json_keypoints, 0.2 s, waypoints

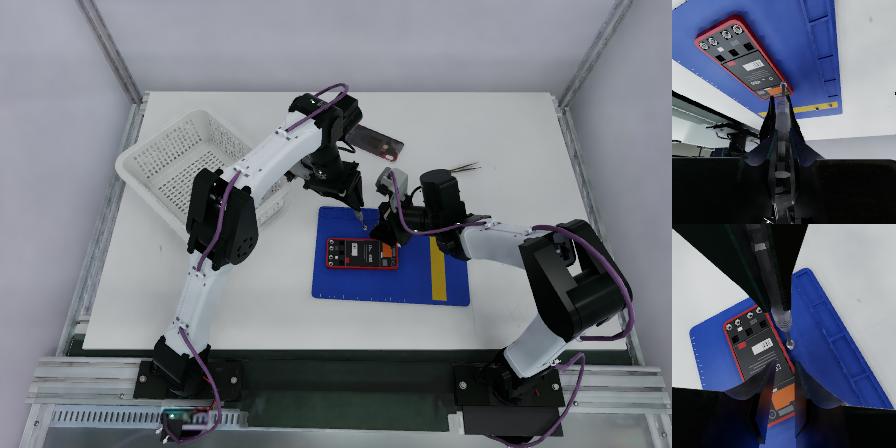R 314 -56 63, 36 78 -51, 85 -50 -17, 23. L 341 -9 119, -13 -21 -97, 92 -40 -3, 14. Camera -157 15 946, 48 1 -88, 2 -100 -1
{"right": {"points": [271.4, -150.2, 124.0, 296.1, -45.5, 66.7, 332.4, -66.8, 59.3]}, "left": {"points": [355.9, 16.1, 234.9, 356.2, -16.2, 118.1, 325.1, -2.7, 119.2]}}

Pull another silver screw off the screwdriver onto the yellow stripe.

{"right": {"points": [274.5, -134.4, 122.5, 302.8, -28.1, 69.9, 340.9, -47.8, 68.1]}, "left": {"points": [352.2, 20.7, 248.1, 345.4, -11.6, 132.3, 327.3, -3.1, 132.7]}}
